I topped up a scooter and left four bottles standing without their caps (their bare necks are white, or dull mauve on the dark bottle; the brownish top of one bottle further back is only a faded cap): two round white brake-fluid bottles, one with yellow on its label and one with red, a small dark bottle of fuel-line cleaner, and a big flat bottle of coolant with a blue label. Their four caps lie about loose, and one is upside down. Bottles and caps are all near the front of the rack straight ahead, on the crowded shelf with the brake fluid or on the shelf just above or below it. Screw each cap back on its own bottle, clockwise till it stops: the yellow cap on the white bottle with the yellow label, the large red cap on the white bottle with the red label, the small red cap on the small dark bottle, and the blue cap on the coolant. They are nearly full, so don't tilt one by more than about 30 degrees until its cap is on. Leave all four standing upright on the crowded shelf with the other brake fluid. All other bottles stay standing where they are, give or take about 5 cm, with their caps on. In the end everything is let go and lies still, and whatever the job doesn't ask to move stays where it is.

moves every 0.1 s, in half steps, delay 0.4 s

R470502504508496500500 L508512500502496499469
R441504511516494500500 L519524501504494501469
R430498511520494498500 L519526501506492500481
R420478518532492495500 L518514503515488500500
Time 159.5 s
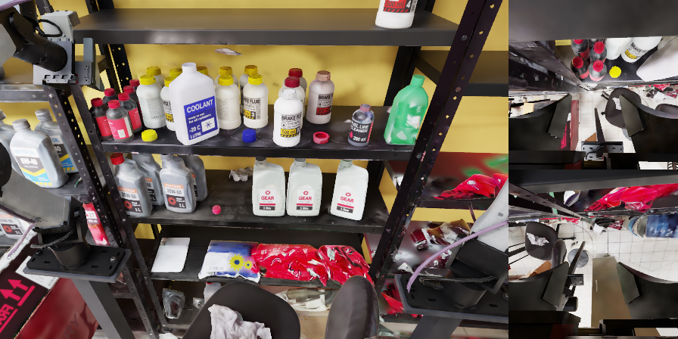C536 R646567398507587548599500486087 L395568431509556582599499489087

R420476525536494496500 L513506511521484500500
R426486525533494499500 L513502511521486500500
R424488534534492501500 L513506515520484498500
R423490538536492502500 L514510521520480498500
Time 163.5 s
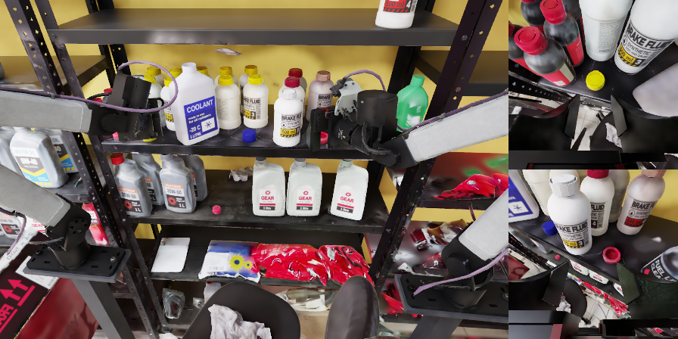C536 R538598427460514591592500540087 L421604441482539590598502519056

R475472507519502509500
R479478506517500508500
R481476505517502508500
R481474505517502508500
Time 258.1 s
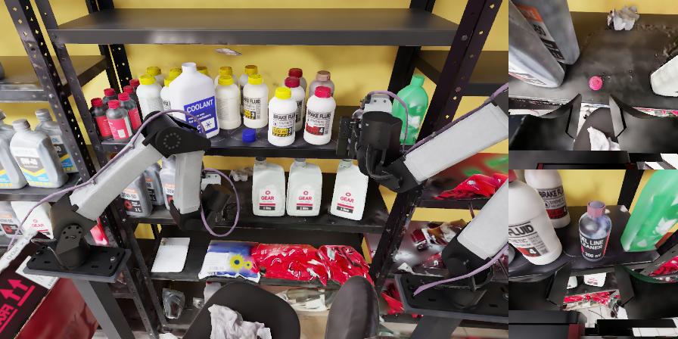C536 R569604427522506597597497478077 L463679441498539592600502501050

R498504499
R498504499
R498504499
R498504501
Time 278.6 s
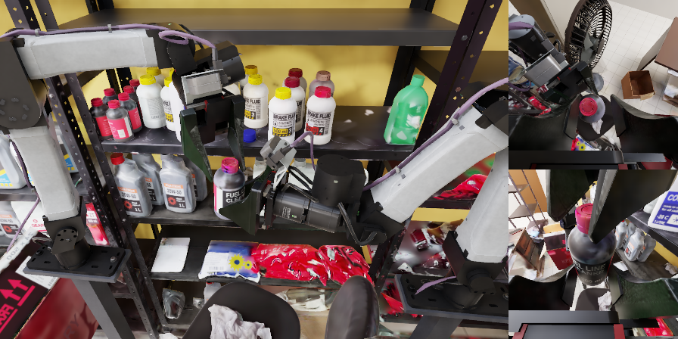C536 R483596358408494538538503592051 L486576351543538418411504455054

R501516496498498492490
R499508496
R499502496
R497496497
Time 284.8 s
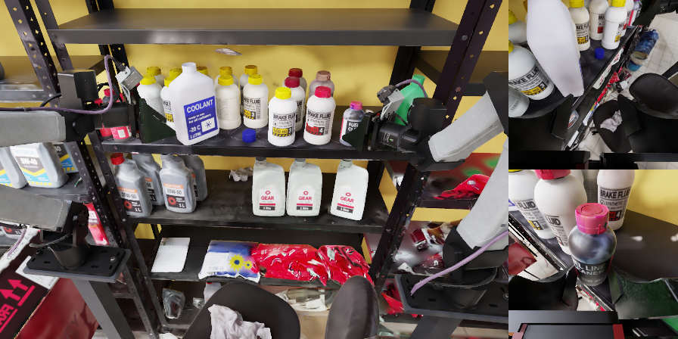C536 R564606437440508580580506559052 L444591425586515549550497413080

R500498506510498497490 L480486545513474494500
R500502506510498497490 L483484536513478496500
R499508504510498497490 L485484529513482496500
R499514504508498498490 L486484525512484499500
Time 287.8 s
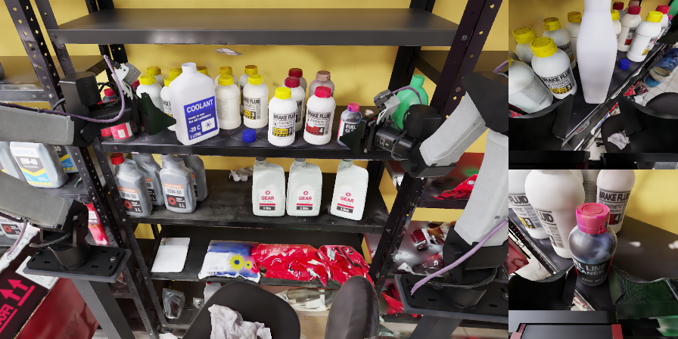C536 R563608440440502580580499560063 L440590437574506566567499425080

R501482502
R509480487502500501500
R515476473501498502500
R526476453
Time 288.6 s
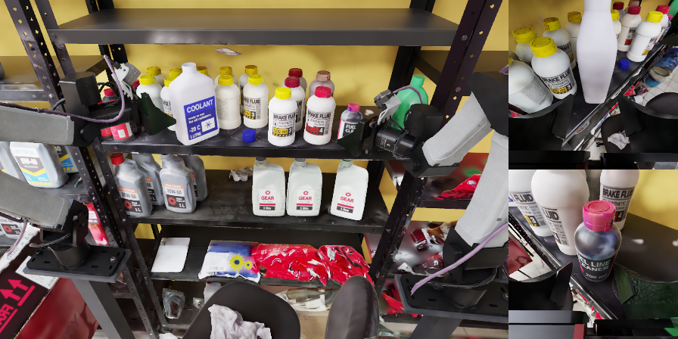C536 R563607437438503579579500562074 L440590437574507566567499425080

R481502454489508499487
R457508466485514500492
R457514479481520499500
R466520491479528498500
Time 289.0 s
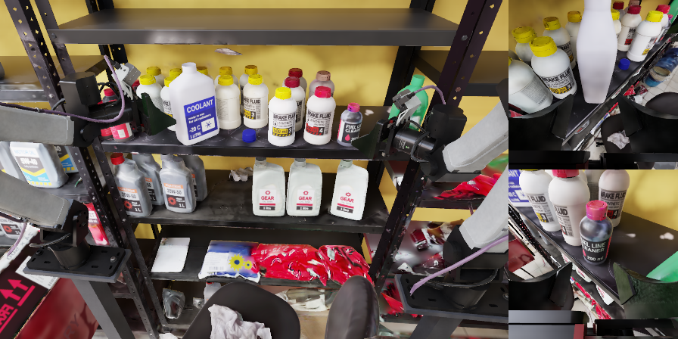C536 R570604428439503579579501561072 L440590437574507566567499425080

R472522496477532498500
R472518504476534496500
R470510513478536496500
R467496524482538495500
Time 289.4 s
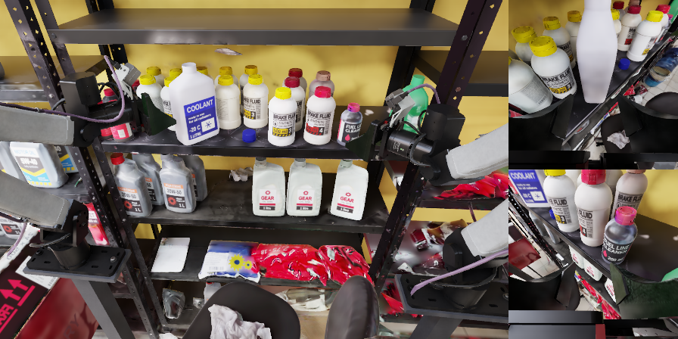C536 R561602421437505578578502563062 L440590437574507566567499425080

R465482531486540496500
R459482532486542496500
R453492534482544495500
R449496533479546493500
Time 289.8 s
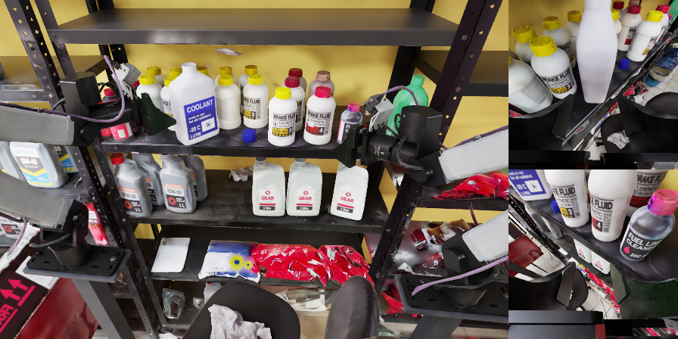C536 R551605417443517581582506557062 L440590437574507566567499425080

R447496534481548491500
R471498531485542492500
R471502529487542491500
R466506526487544491500
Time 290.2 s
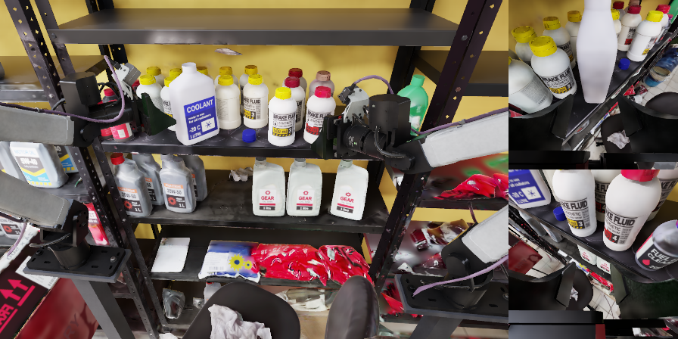C536 R538602419452523585588507548062 L440590437574507566567499425080

R463504523490538493500
R456502521492538492500
R459504524491540490500
R445504526493542490500
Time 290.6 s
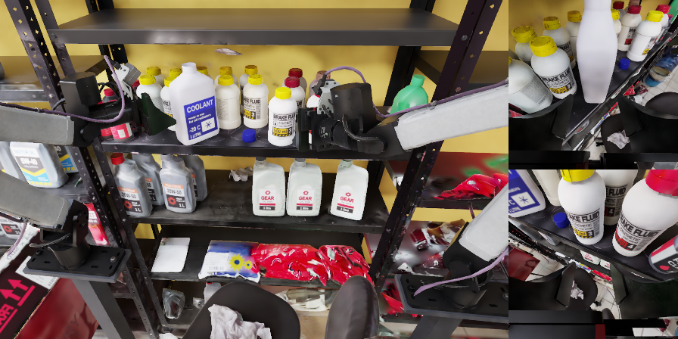C536 R528600422465531588594507535062 L440590437574507566567499425080

R444510522493542490500
R455518523495542489500
R464522527496542487500
R466524528498540486500
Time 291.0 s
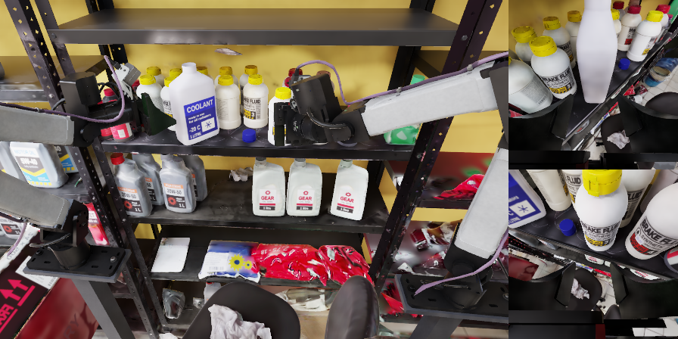C536 R518599424475536590597506525062 L440590437574507566567499425080

R468522528498538486500
R486522518501532487500
R495524520503530487500
R502526522502528485500
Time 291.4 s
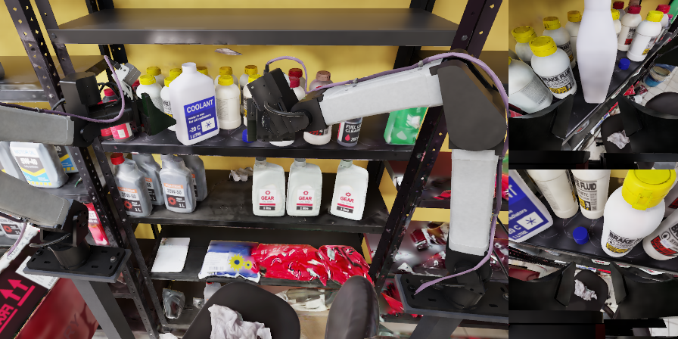C536 R503599427489540591599505510062 L440590437574507566567499425080

R493524527503526487500
R501524518503522487500
R506524513503520487500
R505522511504518486500
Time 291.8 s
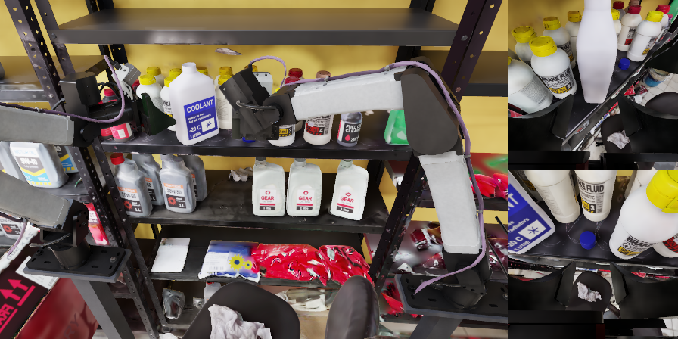C536 R496599430499541591600504499062 L440590437574507566567499425080

R502520514505518488500
R502524514504516486500
R502524514504516486500
R502524514504516486500
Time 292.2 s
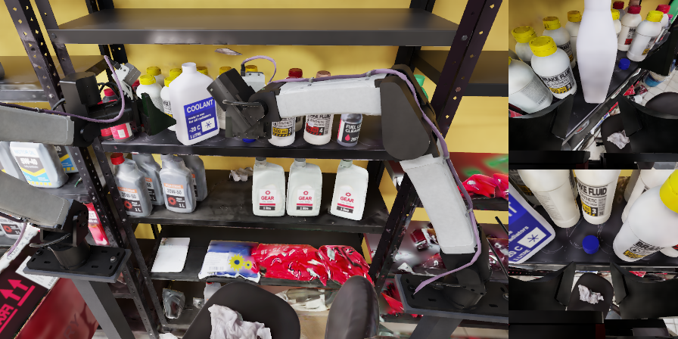C536 R494600433505541591600503493062 L440590437574507566567499425080

R505524511504516486500
R510522506503514487500
R513522503503512487500
R515520502503510489500
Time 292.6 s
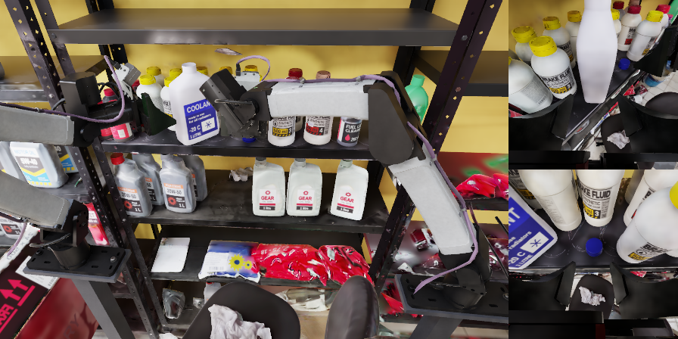C536 R492601435508540591599502490062 L440590437574507566567499425080

R514520504505510488500
R512520505505510488500
R511520503504508491500
R509514502502506493500
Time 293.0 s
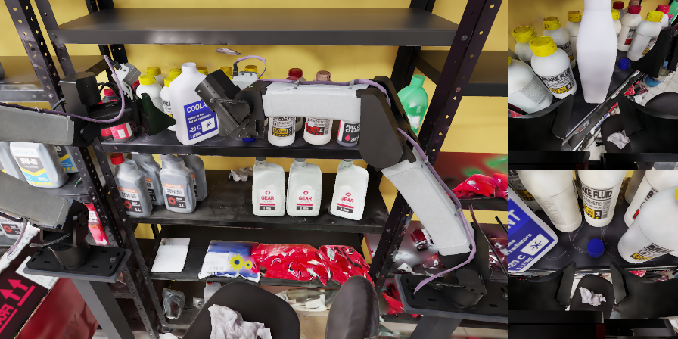C536 R491601436511540591599502487062 L440590437574507566567499425080

R506500500
R502496501
hold
hold
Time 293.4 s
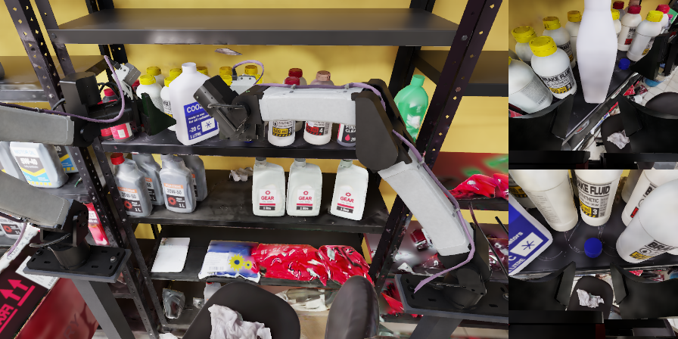C536 R492604436515539591599498484062 L440590437574507566567499425080

hold
hold
hold
R495512518500498500500 L512496513504502499500
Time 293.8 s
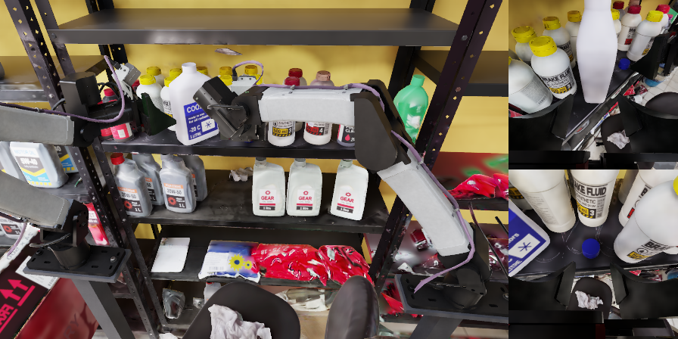C536 R492603437517538591598497483062 L440590437574507566567499425080

R491520536501496502500 L526494526510506497500
R494530552 L536494538512504497500
R496530559501494504500 L541480542515500494500
R507530569500498506500 L545466548519496493500
R514528571500500506500 L544458554521496492500
R506522552 L542462555519494493500
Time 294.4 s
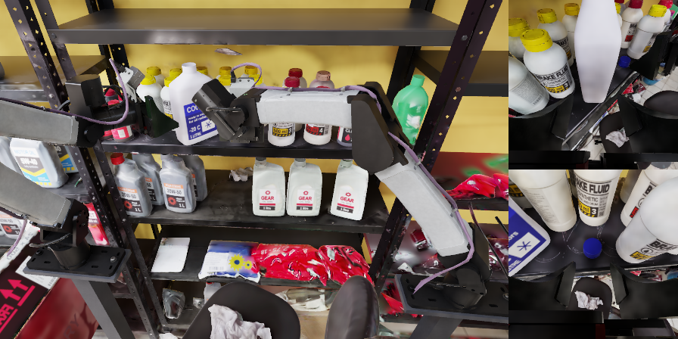C536 R491606437517537591599496483062 L442594438576510565565497424080

R497510532500494506500 L537464552519494493500
R490504517499492504500 L533464543517494493500
R491504513499492504500 L527466536514496492500
R493506512499494504500 L521466531514496492500
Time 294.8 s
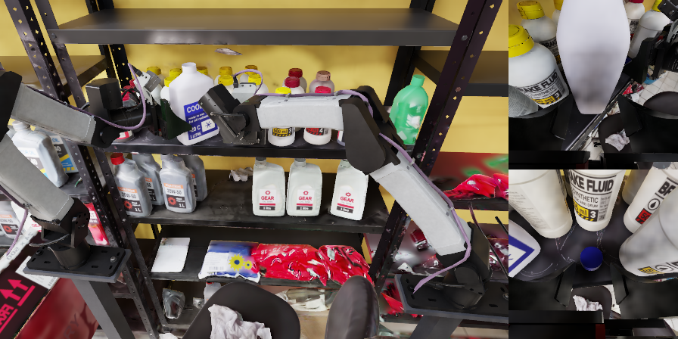C536 R494611445519537591598495481062 L450598443577510563563497423080

R495506512497494505500 L518470526512498492500
R499508511 L519470524511498495500
R503508510 L519470522511500495500
R504504505 L519470522511500495500
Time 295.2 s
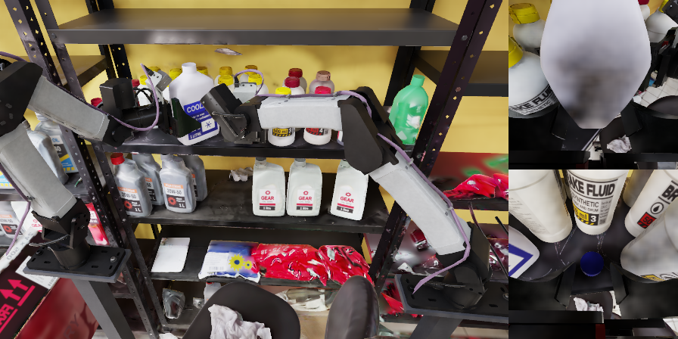C536 R493611447518537591598496482062 L455599448577508564564498423080

L518476520509500495500
R501502498 L515474517509498495500
R503502497 L511470516511498495500
R503502497 L506468515511498495500
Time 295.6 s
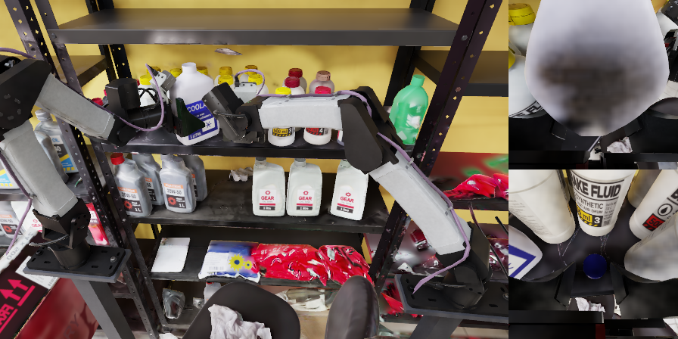C536 R493612448516538591599498484062 L457599450577508563564497423080

R503502497 L504468515511498495500
R503502497 L504468515511498495500
R503502497 L504468515511498495500
R503502497 L503472512509498495500
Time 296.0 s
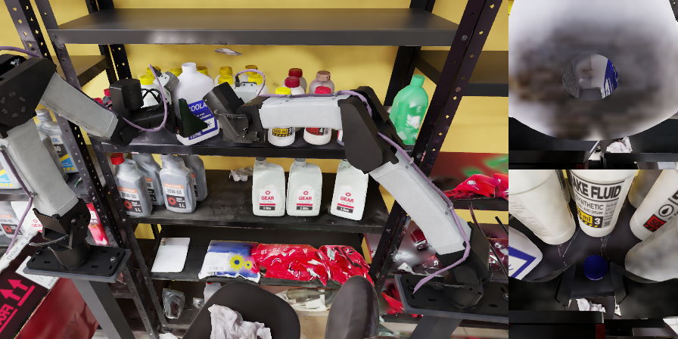C536 R493612449515538591599498484062 L458600450577509563563497422080

R503502497 L502484506505498496500
R503502497 L502494501
R503502497 L502498501
R503502497
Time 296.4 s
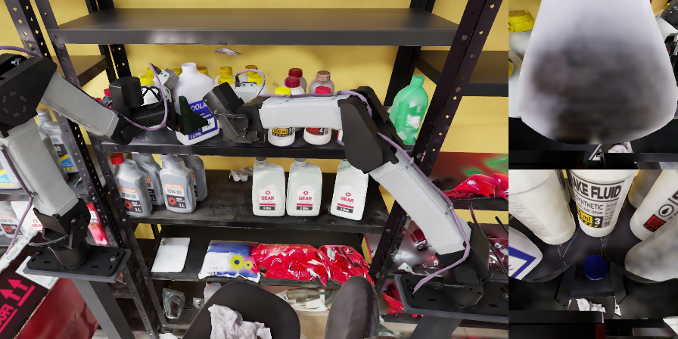C536 R493612449515538591599498484062 L459598451577506563563499423080

R503502497
R503502497
hold
R501502498499500498460 L500502500500500500460
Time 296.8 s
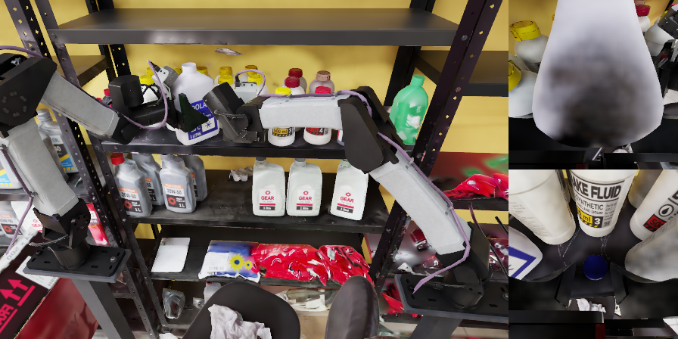C536 R493612449515538591599498484062 L459596452577503564564500423080

R501500498499500498460 L500502500500500500460
R501500498499500498460 L500502500500500500460
R503500497499500496460 L499502498500500500460
R504500499499500496460 L499502498500502500460
R503500497499500496460 L499502498500500500460
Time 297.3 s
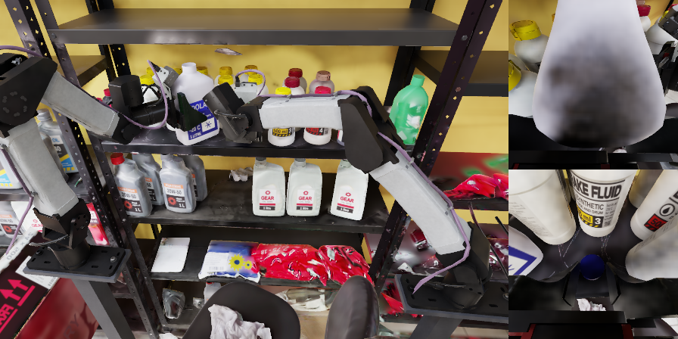C536 R492612449515538591599499484044 L459596452577503564564499423062

R503488497 L502486501508500498490
R503476495 L504472505517500493490
R500462477 L504452505524500491490
R497450459 L504430505532500489490
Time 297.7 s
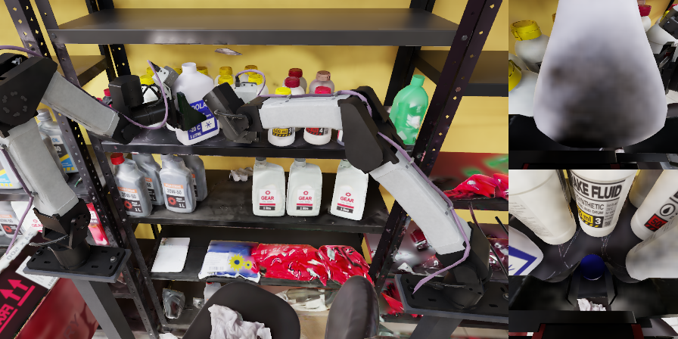C536 R492612449515538591599499484041 L459596452577503564564499423059

R486436442498490499490 L502422501530500489490
R475422426496480499490 L502414501530500489490
R465420429497476503490 L502412501530500489490
R460410430495468505490 L502410501530500489490
R459406437493462506490 L502408501530500489490
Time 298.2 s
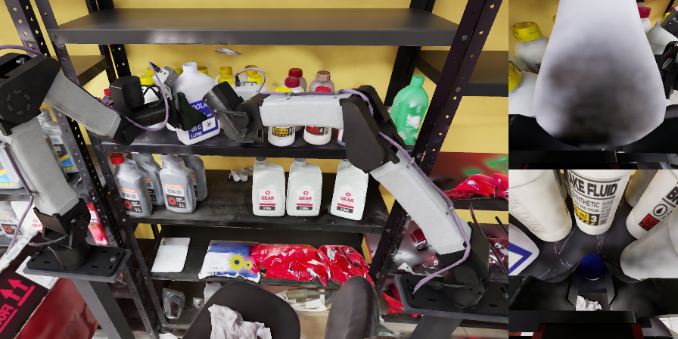C536 R494611446517540590599493485041 L459596453577502564564499423059

R464406439491456505490 L502408501528500490490
R462404440491452505490 L502408501530500489490
R463406444491450507490 L501408496530500489490
R464408446491448507490 L497408488530500489490
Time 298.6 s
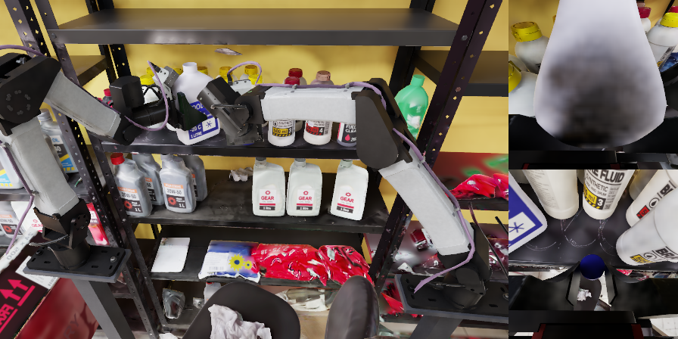C536 R492607435509547588599485498041 L459596453577502564564499423059

R469410449491446507490 L487408460528500490490
R472410452492446508490 L479408433528500490490
R475410455492444508490 L470410409530502489490
R480410458493444510490 L468410403530502489490
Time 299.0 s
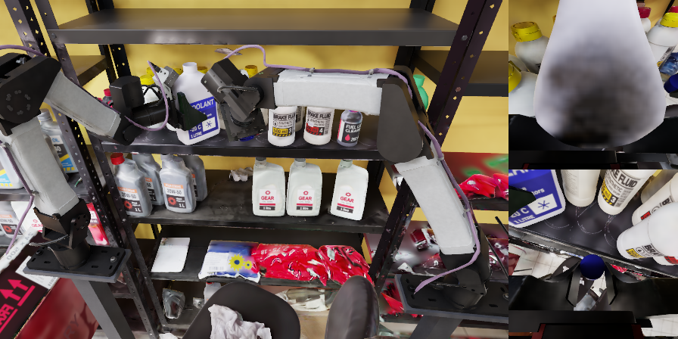C536 R491599426492556583596482521041 L459596453577502564564499423059

R482412459493444512490 L471408406532502489490
R488408464494444514490 L472408408532502487490
R495406466497446518490 L476396424534502486490
R494404464497444519490 L481380441534500486490
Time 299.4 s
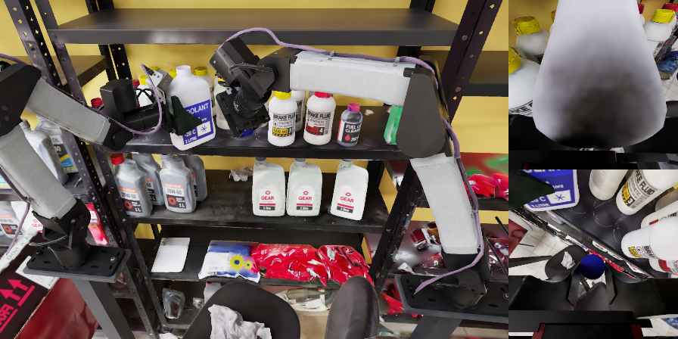C536 R490592418474564572586482547041 L456596444576504565565499424059

R494404458500444521490 L483368455535500484490
R496410455500442521490 L484356459539500483490
R489424470502458520490 L490358474543500482490
R491432469502458520490 L514364463545514481490
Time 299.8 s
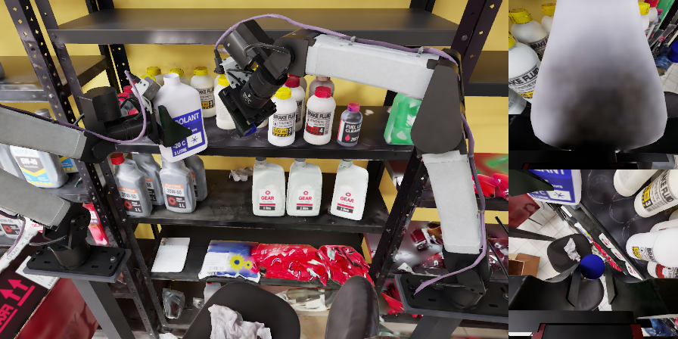C536 R492588411459572557571486569041 L452596430577506564564499423059

R493436469502458520490 L538370452546528481490
R489436476504466522490 L536364459550526480490
R486434487508478521490 L527352472556520476490
R482440495510488522490 L515342487559514473490
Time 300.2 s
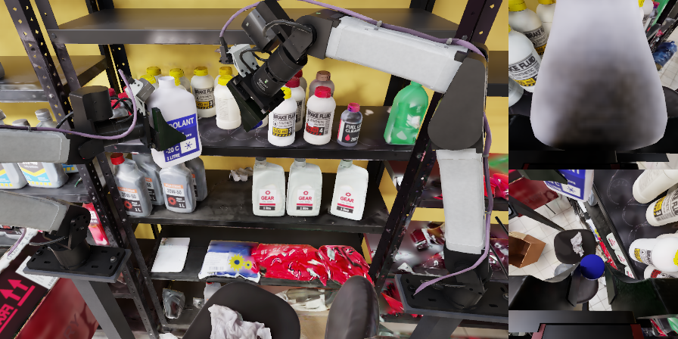C536 R494581405446574541554492584041 L449596424577513563564496423059

R480444502510494520490 L509338495560510471490
R478442504510496522490 L509338495560510471490
R479440506512496521490 L511338495560510471490
R479442508512498521490 L510344497559508473490
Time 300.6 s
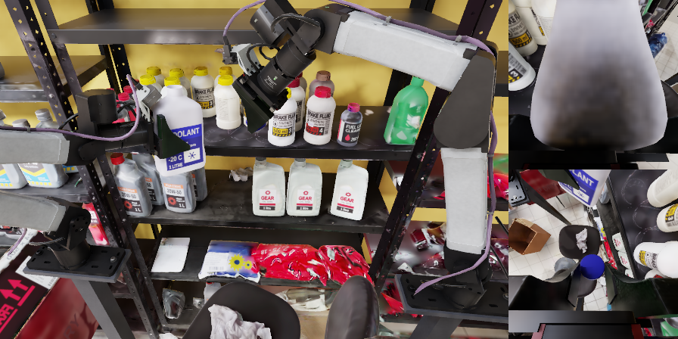C536 R496580402441575530542496591041 L453600419581518556558493419059

R483444507512494520490 L515358496553510475490
R490450494507482519490 L534386480546522479490
R502462479502468514490 L552418464539532483490
R507476479501470510490 L550442465532532487490
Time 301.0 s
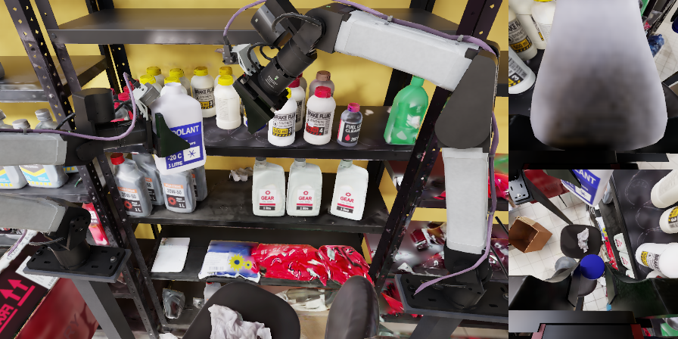C536 R496579401440574529540497592041 L453597417582515555556494417059

R512486470498466507490 L555462460526536490490
R517498458495460504490 L558476461523536492490
R516512460492464500490 L548476472521528492490
R522518454489462499490 L552478464520532490490
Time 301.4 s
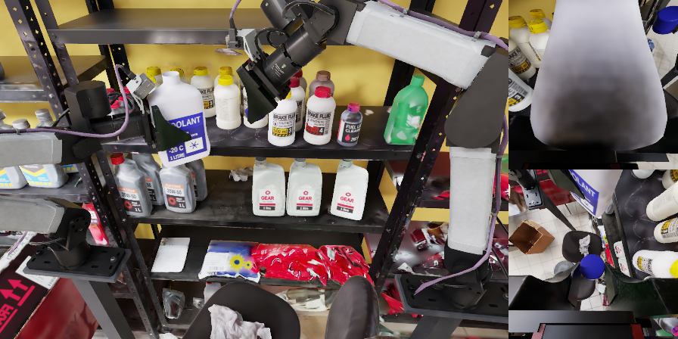C536 R495573399433569526534497594041 L456589414587506549549500413059

R527522447489458499490 L555480460520536490490
R526522451489464499490 L550476469521530488490
R528520446490462501490 L552480463520534488490
R529518440488458503490 L555480458520536488490
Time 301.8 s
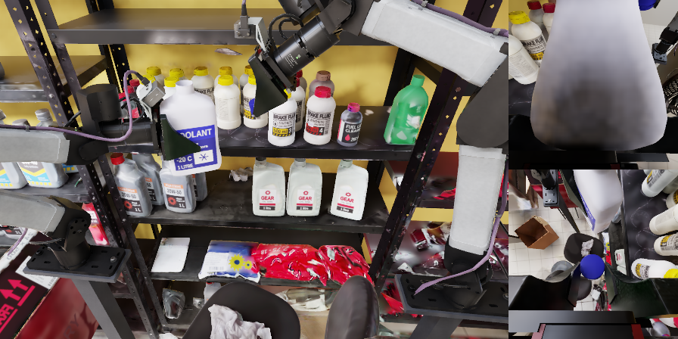C536 R498567395424563514516497599041 L465592405596508528528500404059

R525522447490464501490 L549476467519532486490
R525524443488462503490 L553478458517536487490
R528526438487458506490 L556482455517538485490
R528526444487464504490 L550480463517532485490
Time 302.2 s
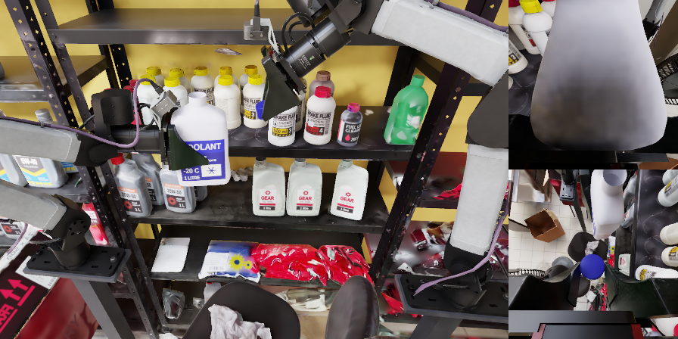C536 R501567389421561499498499600041 L472596397599511510511498401059

R529524440487462506490 L551486452515536485490
R530526431488460508490 L552492448513538486490
R528526438487464506490 L548490457513532486490
R529526434486464510490 L549496451509536487490
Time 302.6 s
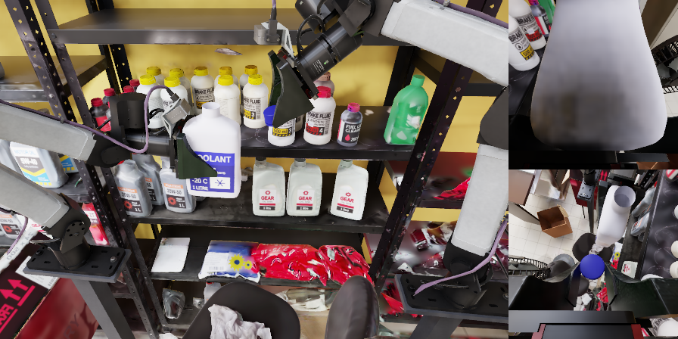C536 R505567382420558484481500598041 L479599389599512492492497400059

R530526429485462513490 L547502445507538488490
R529528434484466509490 L543500453509534487490
R528524430484464511490 L542506444507538490490
R528526423483462513490 L543512438506540490490
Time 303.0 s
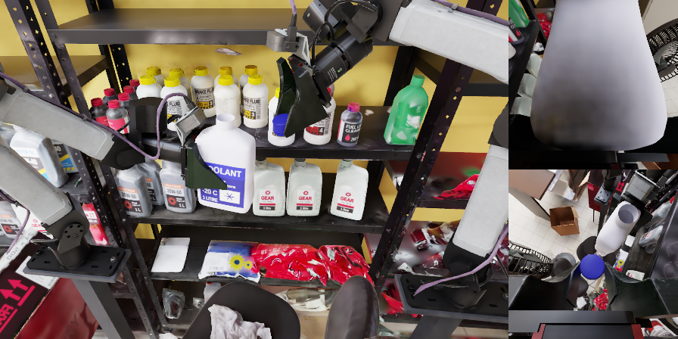C536 R509568375420553470464499593041 L485602381596512474474496404059

R528528430482468511490 L539510447504536491490
R528528423481466514490 L538518442502538491490
R528526415482464516490 L536526436500540494490
R525524420481468514490 L532524443500536494490
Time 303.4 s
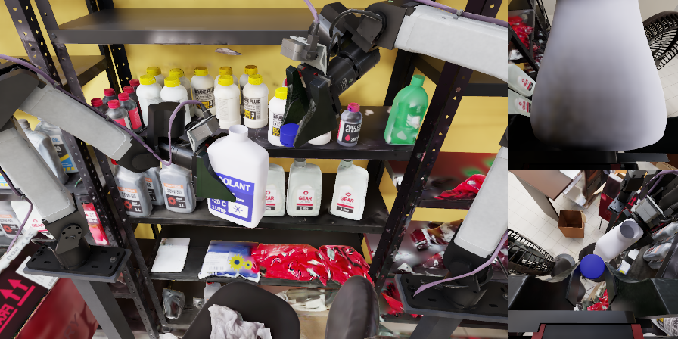C536 R512570367422546457449496586041 L492604372590511457457495410059

R519516441483478507490 L532528435498538494490
R511508457484486502490 L525530435499538496490
R510506468484492496490 L526530439499536496490
R510510470481494493490 L512526455499526498490
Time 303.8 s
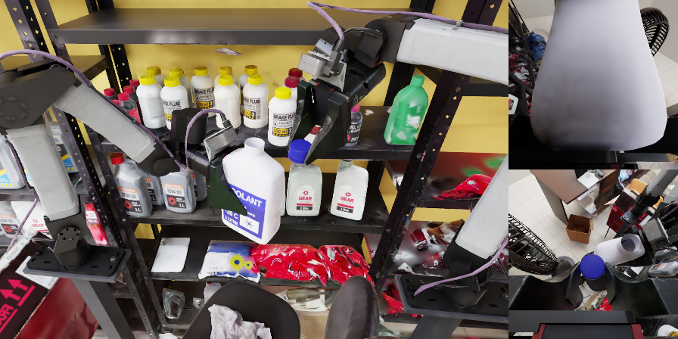C536 R516573359426538444437492577041 L499607364580511441441494419059

R511512472481494491490 L506526461498522499490
R509514473481494491490 L503528466498522499490
R508512477483496490490 L507530467496520501490
R504512484487498491490 L505530467496518501490
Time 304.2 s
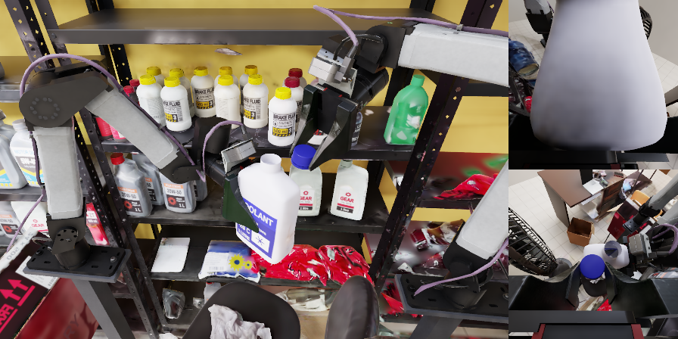C536 R517573356427535441434487574041 L505610355569509428429494430059

R502510493492500494490 L500528469497518503490
R500508500495500495490 L496526472497516503490
R499506502 L497528476497514503490
R497504503 L495530476495514505490
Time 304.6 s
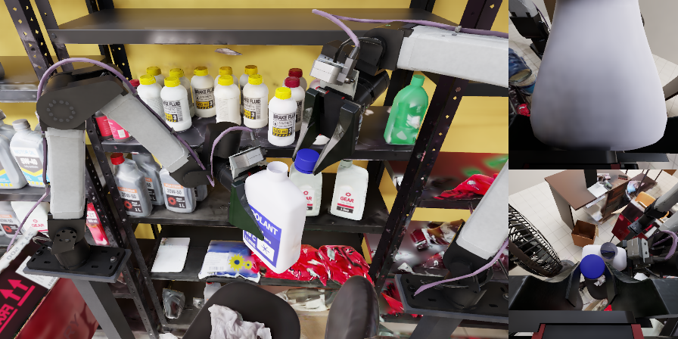C536 R518574353429533437432492573041 L507611351563508423423495436059

R495502505 L497534476496514507490
R495500505 L495532481496510507490
R495500505 L494530487496504509490
R495498505 L493532491497502511490
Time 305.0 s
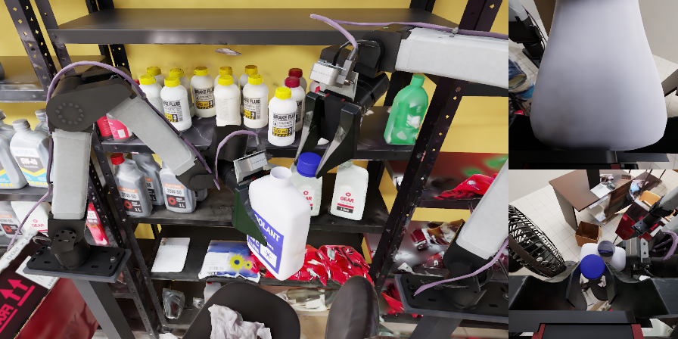C536 R518575352430532436431497573041 L509612348558507419419496442059

R495498505 L493532496497500511490
R495498505 L493532496497500511490
R495498505 L493532496495500512490
R497496505 L493530496495500512490
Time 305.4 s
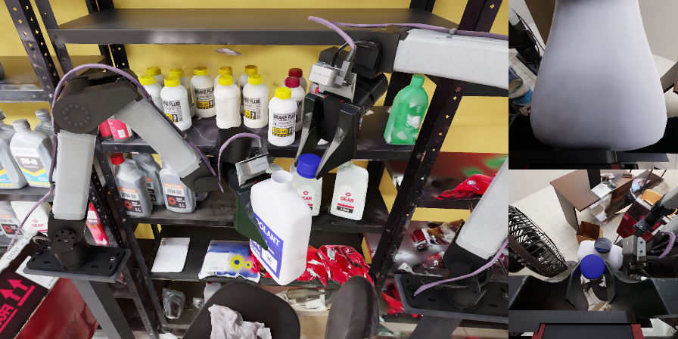C536 R518575352431532436431498573041 L509612346554506416416497446059

R497496505 L493524496496500509490
R499496502 L495514497498498507490
L495506497
L495504497
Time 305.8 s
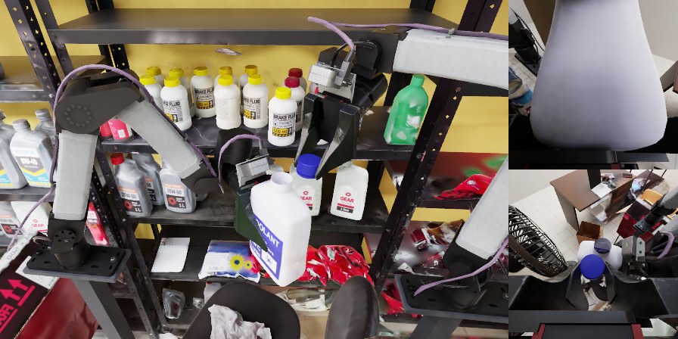C536 R518575352431532436431498573041 L509613345554506416416496446059

L493504498
L493504498
L493504498
L496500499
